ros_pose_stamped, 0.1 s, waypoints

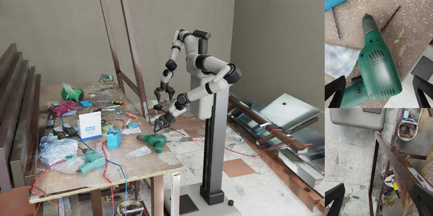R 157 -215 135, -1 0 -100, 99 12 -1, 89. L 340 180 105, 42 -40 -82, -80 -58 -12, 89. Camera 897 1687 820, -33 -88 -34, -93 36 0
right_pose: {position: {x: 0.1568, y: -0.2151, z: 0.1352}, orientation: {x: -0.662, y: -0.749, z: 0.003, w: 0.002}}
right_gripper: {position: 0.0892}
left_pose: {position: {x: 0.3397, y: 0.1799, z: 0.1050}, orientation: {x: 0.840, y: -0.449, z: 0.292, w: 0.084}}
left_gripper: {position: 0.0890}

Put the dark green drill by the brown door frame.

right_pose: {position: {x: 0.1568, y: -0.2151, z: 0.1351}, orientation: {x: -0.663, y: -0.748, z: 0.004, w: 0.003}}
left_pose: {position: {x: 0.3435, y: 0.1814, z: 0.1053}, orientation: {x: 0.861, y: -0.373, z: 0.333, w: 0.094}}
